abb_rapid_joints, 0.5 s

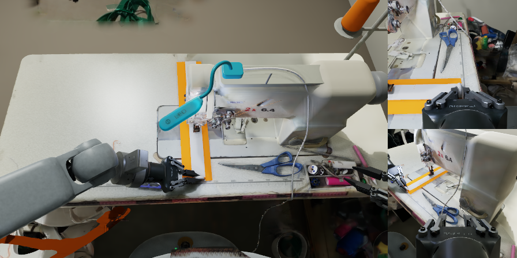R joints -127 57 83 118 24 -12 -66, 241 -375 167, 58 53 -62, 67 -74 0, 36. L joints 50 -40 33 -103 -21 9 33, 284 -32 13, 2 -82 -57, -100 -1 -1, 9. Camera 99 26 756, 41 -6 -91, -5 -100 5
T_ROB_R: MoveAbsJ [-127.1,56.8,82.8,117.7,23.8,-11.7,-65.6], vmax, fine, tool0;
T_ROB_R: g_MoveTo 35.7;
T_ROB_L: MoveAbsJ [49.7,-39.7,32.8,-103.2,-20.6,9.2,33.2], vmax, fine, tool0;
T_ROB_L: g_MoveTo 8.8;

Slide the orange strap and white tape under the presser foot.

T_ROB_R: g_MoveTo 36.3;
T_ROB_L: MoveAbsJ [51.0,-39.1,33.5,-104.5,-20.1,9.2,32.4], vmax, fine, tool0;
T_ROB_L: g_MoveTo 0.0;
